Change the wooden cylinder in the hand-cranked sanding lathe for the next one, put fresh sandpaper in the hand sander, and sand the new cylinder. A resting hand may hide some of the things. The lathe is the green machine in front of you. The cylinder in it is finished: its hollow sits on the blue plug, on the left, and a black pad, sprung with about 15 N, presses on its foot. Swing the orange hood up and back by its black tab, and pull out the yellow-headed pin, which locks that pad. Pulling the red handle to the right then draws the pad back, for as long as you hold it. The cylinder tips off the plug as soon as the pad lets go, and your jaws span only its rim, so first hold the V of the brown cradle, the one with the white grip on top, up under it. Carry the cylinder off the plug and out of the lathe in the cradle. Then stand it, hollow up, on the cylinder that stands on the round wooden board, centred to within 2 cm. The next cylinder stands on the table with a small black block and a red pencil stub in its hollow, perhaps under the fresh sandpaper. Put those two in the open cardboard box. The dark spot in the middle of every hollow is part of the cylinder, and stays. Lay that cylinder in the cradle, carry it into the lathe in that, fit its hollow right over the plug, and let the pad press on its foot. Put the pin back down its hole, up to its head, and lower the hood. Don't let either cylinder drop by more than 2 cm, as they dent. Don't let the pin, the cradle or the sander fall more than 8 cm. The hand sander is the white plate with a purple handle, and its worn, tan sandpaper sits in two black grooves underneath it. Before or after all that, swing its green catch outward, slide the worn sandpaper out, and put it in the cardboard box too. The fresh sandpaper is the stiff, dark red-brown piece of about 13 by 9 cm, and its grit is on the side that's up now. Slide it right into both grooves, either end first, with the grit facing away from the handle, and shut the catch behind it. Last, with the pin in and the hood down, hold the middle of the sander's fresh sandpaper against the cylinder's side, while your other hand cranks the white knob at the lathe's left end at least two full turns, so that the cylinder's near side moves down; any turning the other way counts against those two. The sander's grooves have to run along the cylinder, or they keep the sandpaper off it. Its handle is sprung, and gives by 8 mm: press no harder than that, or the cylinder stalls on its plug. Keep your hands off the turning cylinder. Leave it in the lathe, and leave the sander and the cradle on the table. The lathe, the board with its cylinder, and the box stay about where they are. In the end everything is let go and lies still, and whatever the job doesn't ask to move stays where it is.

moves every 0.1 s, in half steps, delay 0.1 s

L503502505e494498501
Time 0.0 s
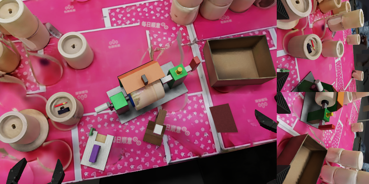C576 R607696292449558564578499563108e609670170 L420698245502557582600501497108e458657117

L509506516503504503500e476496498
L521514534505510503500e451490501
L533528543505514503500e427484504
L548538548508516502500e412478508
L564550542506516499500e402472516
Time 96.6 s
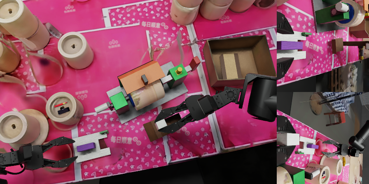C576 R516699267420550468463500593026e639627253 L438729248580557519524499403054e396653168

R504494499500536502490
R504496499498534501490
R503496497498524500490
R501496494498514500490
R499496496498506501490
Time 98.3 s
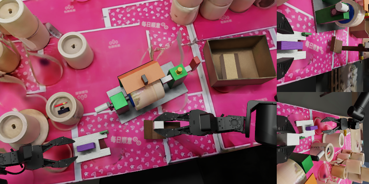C576 R513700267413550501501499600026e644627244 L438729248580557519524499403054e396653168

R474504482499512504490e493528503
R473500483499516504490e494530499
R477502482497518503490e495532495
R478498487497520505490e496534491
R485498492497522505490e497536485
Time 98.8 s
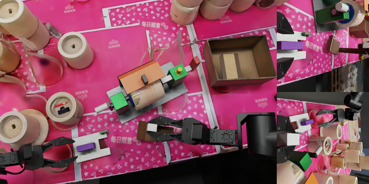C576 R508701266413548513515500599026e643633244 L438729248580557519524499403054e396653168

R491496496497524503490e499534479
R498496500498526501490e500532475
R506494501498526501490e502530472
R513494507498528501490e503526468
R521498509498528500490e504524466
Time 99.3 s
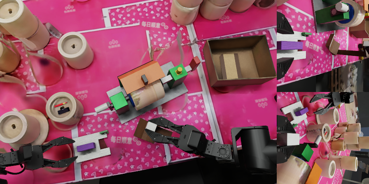C576 R509700268419547535541501591026e643641238 L438729248580557519524499403054e396653168

R524500510498526500490e504518464
R528500511499524498490e506514464
R530502511499524498490e506510466
R531500509499520498490e505506470
R527500506499516498490e505504477
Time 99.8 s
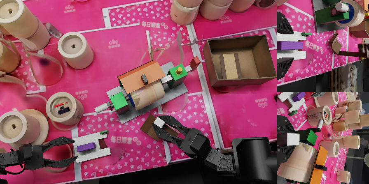C576 R516701272430549551559501580026e644645231 L438729248580557519524499403054e396653168

R521500507499512498490e504502482
R510500502500506498490e500504490
Re499504496
R498496500
hold
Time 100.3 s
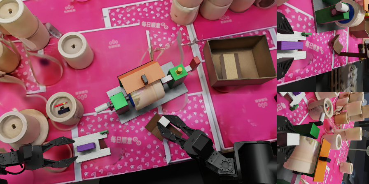C576 R519701272433550555564500577026e645645228 L438729248580557519524499403054e396653168

hold
hold
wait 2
R500504500
R500510500
R502512500
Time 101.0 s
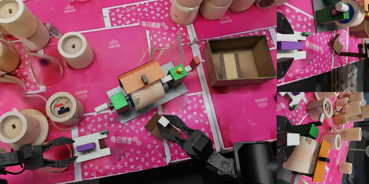C576 R519701272433550555564500577026e644645227 L438729248580557519524499403054e396653168

R502510500
R500510500
R500512500
R502512500
R501510502
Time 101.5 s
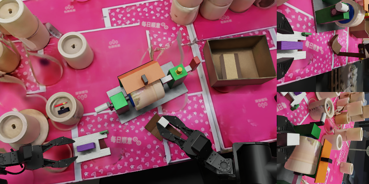C576 R519704272433550555564500577026e644647226 L438729248580557519524499403054e396653168

R500510500
R500510500
R500510500
R501508502
R501508502
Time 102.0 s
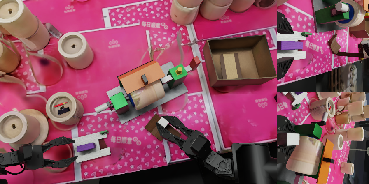C576 R519706272433550555564500577026e644648225 L438729248580557519524499403054e396653168

R500508500
R500510500
R500508500
R502506500
hold
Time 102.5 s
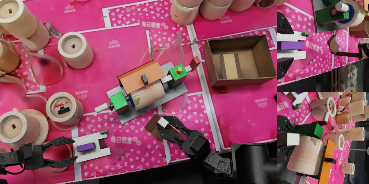C576 R519707272433550555564500577026e643649225 L438729248580557519524499403054e396653168

hold
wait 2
R500502500500500500535
R500500500500500500535
R500500500498500500532
R500502500498500500515
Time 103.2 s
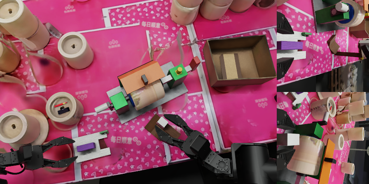C576 R519708272433550555564501577056e643649225 L438729248580557519524499403054e396653168

hold
hold
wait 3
R502488499
R505474497
R510446500
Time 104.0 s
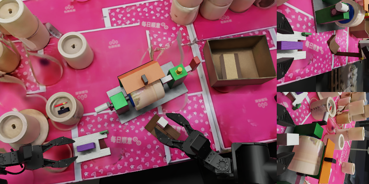C576 R519706272433550555564500577060e644646226 L438729248580557519524499403054e396653168

R516426504
R517416514502500500489
R520418519502498500489
R514440520502498499487
R511466515503498497493
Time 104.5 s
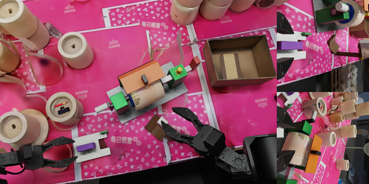C576 R524687276434550555564501577050e646625240 L438729248580557519524499403054e396653168

R504484509
R501496502
hold
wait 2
R497498505500500502500e500502500
R488498524504498509500e504522491
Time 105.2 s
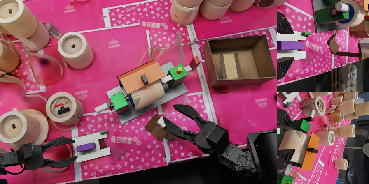C576 R524685277433550555564500577046e645620242 L438729248580557519524499403054e396653168

R481500553509498516500e508552475
R485504581513502522500e508580459
R495506601517504523500e504596446
R517520611516506518500e498604428
R545538615515510514500e491604416
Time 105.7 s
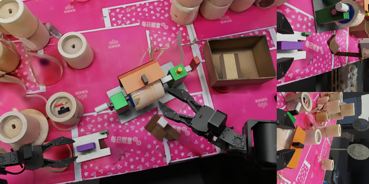C576 R520685293425532558562502579046e646634234 L438729248580557519524499403054e396653168

R570556607512514509500e480600409
R588574590507516504500e472590407
R597586568502516500500e467576412
R596590547497516497500e467560422
R580578525495512497500e471542440
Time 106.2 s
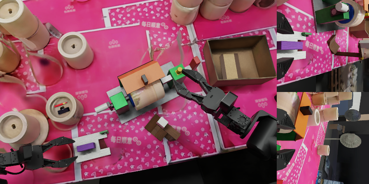C576 R539703316430524567569499572046e640657213 L438729248580557519524499403054e396653168

R551550512496508499500e482524463
R523522505e493510484
R506506499
hold
hold
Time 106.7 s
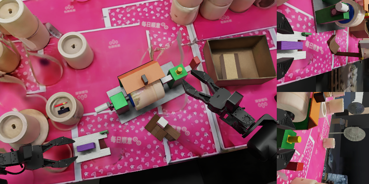C576 R546709317432525569572500570046e637661207 L438729248580557519524499403054e396653168

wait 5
R494502507
R491504512500498500500
R489504510
R491504510
R489506510
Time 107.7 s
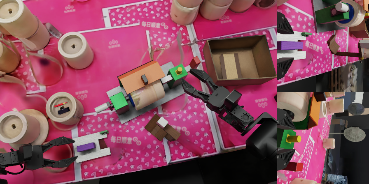C576 R544710319432525569571500570046e636663208 L438729248580557519524499403054e396653168

R489504510
R489504510
R489504510
R490504508
R490502506
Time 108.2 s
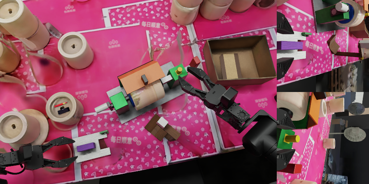C576 R542711321432525569571500570046e634665210 L438729248580557519524499403054e396653168

R492504506
R494504507500498498500
R492504506
R495502505
R495502505
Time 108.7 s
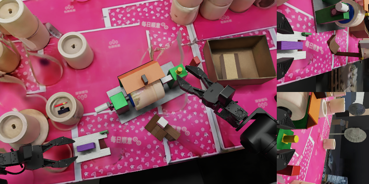C576 R541711323432526568571500571046e633666211 L438729248580557519524499403054e396653168

R493504504
R492504506
R492504506
R492502506
R493502504
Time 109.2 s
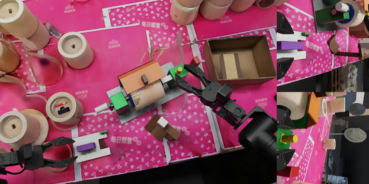C576 R539712324432526568571500571046e632668212 L438729248580557519524499403054e396653168

R495502503500500500460
R498502501498500500460
R498502500498500500464
R498498501500500500482
R500498502500500500482
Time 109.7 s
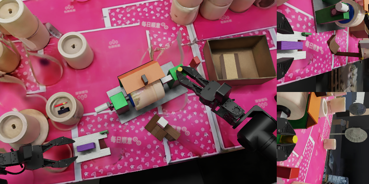C576 R539712324432526568571500571019e632668213 L438729248580557519524499403054e396653168

R500498500500500500482
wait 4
R498492501
R498486501
R500468500
R500452500
R500444500
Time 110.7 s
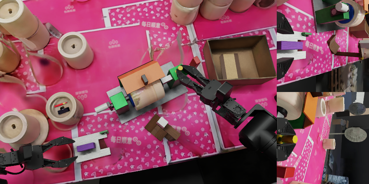C576 R539707324432526568571500571019e634665213 L438729248580557519524499403054e396653168

R500442500
R501438496
R502436490
R504432476
R506432464
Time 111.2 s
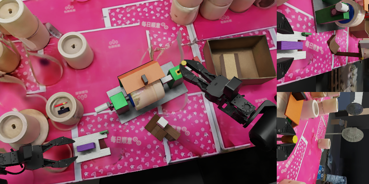C576 R539693323432526568571500570019e639659214 L438729248580557519524499403054e396653168

R505450468
R505468477
R505488487
R501496494
hold
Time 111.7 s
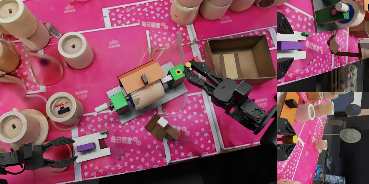C576 R541684318432526568571500571019e643652210 L438729248580557519524499403054e396653168

hold
hold
R498502500502498499490e500500500
R495504495505492495490e500500502
R489508487506486491490e501496502
R486514482510482484490e503494507
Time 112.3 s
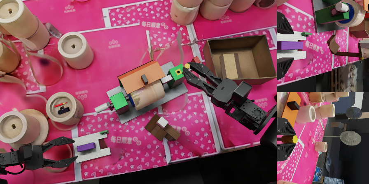C576 R539684316429526565567496575019e643651210 L438729248580557519524499403054e396653168

R483524476513476478490e504492507
R483538467515470473490e504492509
R487550458516466469490e504490509
R492562453514462464490e506488510
R502576447512460458490e506488512
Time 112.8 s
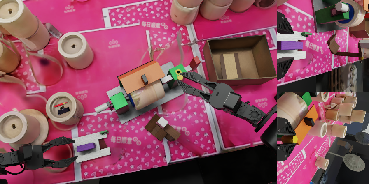C576 R535694306421538547538470588019e644649212 L438729248580557519524499403054e396653168

R517586446511458453490e506488512
R535596447510458449490e506488512
R553604451508460447490e505486514
R571606453505460442490e505486514
R590604457504462439490e505486514
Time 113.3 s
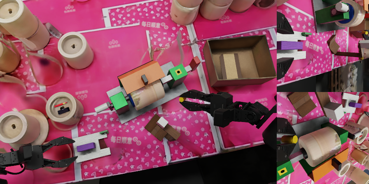C576 R545719292434572523484457589019e646646215 L438729248580557519524499403054e396653168

R606596467502466439490e505486514
R617586474500470440490e505488514
R625572484501474441490e503488513
R627556493501478443490e504488511
R622542496500482447490e504490511
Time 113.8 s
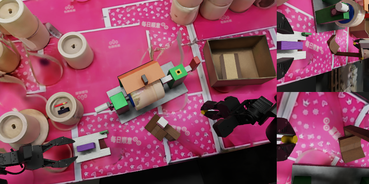C576 R576739287477597511442477578019e647643219 L438729248580557519524499403054e396653168

R613528502501486453490e502490511
R600518503499488459490e502492509
R581510505499492467490e500494508
R558504505499494477490e501496506
R536502502499496485490e501498502
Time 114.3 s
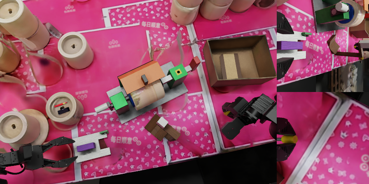C576 R598743287507599511431497572019e647641220 L438729248580557519524499403054e396653168

R516500502501498494490e500498502
R504500501
hold
hold
hold
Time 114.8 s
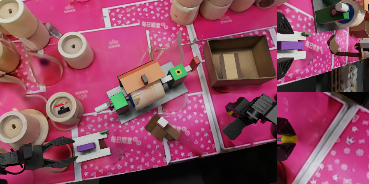C576 R601743288511599511430500571019e647641221 L438729248580557519524499403054e396653168

R501508502
R501514502
R504512501
R502510500
R502512500
R502514500
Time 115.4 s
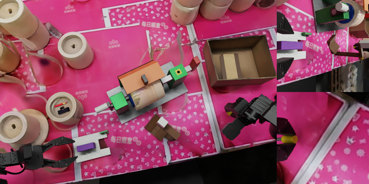C576 R600746288511599511429500571019e647641222 L438729248580557519524499403054e396653168

R504512501
R503510503
R503510503
R502510500
R502510500
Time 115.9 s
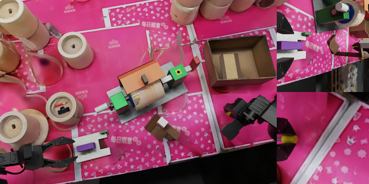C576 R601748288511599511429500571019e646642222 L438729248580557519524499403054e396653168

R502510500
R502508500
R502510500
R502510500
R500510500
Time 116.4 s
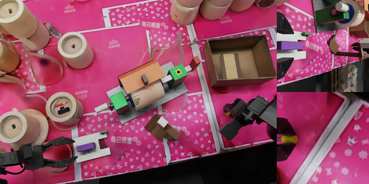C576 R601750288512599512429500571019e646643223 L438729248580557519524499403054e396653168

R500510500
R500510500
R500506498
hold
hold
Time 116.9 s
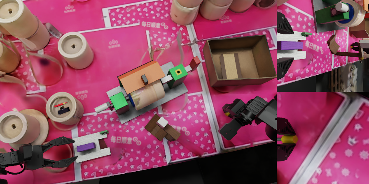C576 R601752288511599512430500571019e646644223 L438729248580557519524499403054e396653168

hold
hold
R500500500500502500518
R500500500500500500518
R502500500500500500516
R500500500500500500507
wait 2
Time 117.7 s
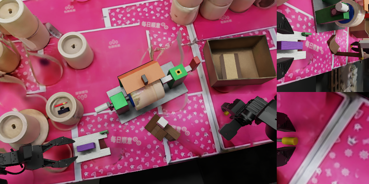C576 R601752288511599512430500571035e646644223 L438729248580557519524499403054e396653168

hold
hold
R502482500
R501464502
R500426502500500500505
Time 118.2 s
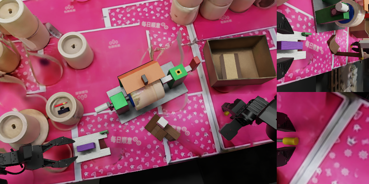C576 R601750288511599511430500571036e646643222 L438729248580557519524499403054e396653168

R500396500500500500505
R500382502500498500514
R500384500502500500512
R499412504504500501513
R497442503502500500508
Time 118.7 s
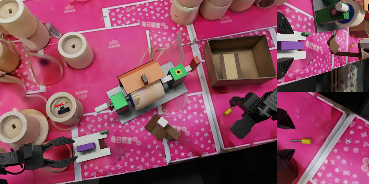C576 R601724288512599511430501571049e648639215 L438729248580557519524499403054e396653168

R498474501
R497490503
hold
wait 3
R493500503501504506500e499504496
R477502509502514519500e494514488
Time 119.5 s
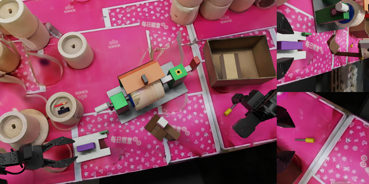C576 R601719288511599511430500572055e648640213 L438729248580557519524499403054e396653168

R460504521504528534500e490530479
R442500538505542548500e484546474
R430494554504552561500e475560474
R424484573506560569500e465570473
R424474587505566575500e456578477
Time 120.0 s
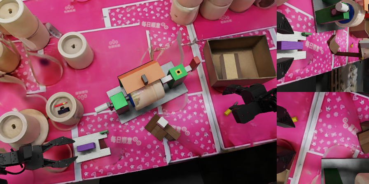C576 R584718299470593519470472591055e643651208 L438729248580557519524499403054e396653168

R429468594502568579500e448582484
R437468596499566576500e440584492
R442472589494560570500e436580502
R442476581490554568500e434572509
R447482568486544558500e437562514
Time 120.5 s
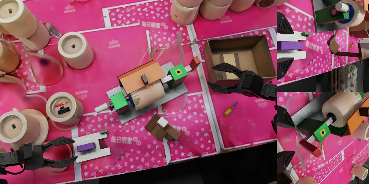C576 R567710322435561546543479588055e630669206 L438729248580557519524499403054e396653168

R453490551487534548500e443550515
R460492538490524535500e456538512
R473500520491514521500e471522510
R488500509496506509500e486510505
hold
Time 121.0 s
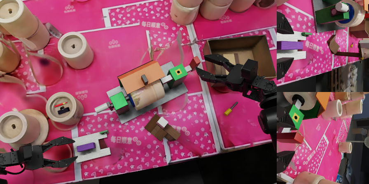C576 R559708330430547554561500579055e620678208 L438729248580557519524499403054e396652168

R500504500
hold
hold
R500504498
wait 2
L507486506
L514474511
L527442527
L539422536
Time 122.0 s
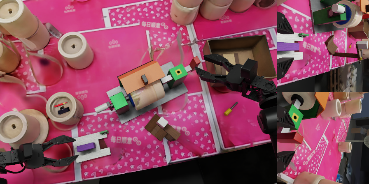C576 R559708330430547554561500579055e620678208 L441724251580557520525499403054e394647169

L548406542502502500505
L552406541502502500505
L552402541501502502506
L552402543
L552402543502504500505e497494514
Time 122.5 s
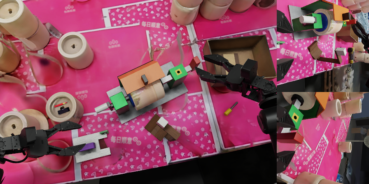C576 R559708330430547554561500579055e620678208 L452702261579557520525499403059e390635172

L553400545
L551400547
L549402544
L537426533
L526448522
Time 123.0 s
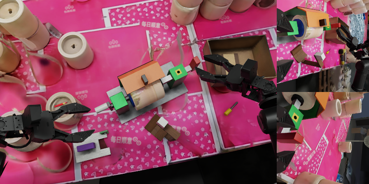C576 R559708330430547554561500579055e620678208 L464678272580557519524499403063e390640178

L512476509
L505490503
hold
hold
hold
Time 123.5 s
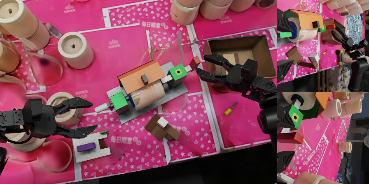C576 R559708330430547554561500579055e620678208 L466675273580557520524500403063e392644181

L503504507500498500500e501506504
L510514529499492498500e509526514
L522526556499484494500e519552533
L539534579497478493500e531572550
L561538592496478493500e544578574
L586534598497482495500e554574593
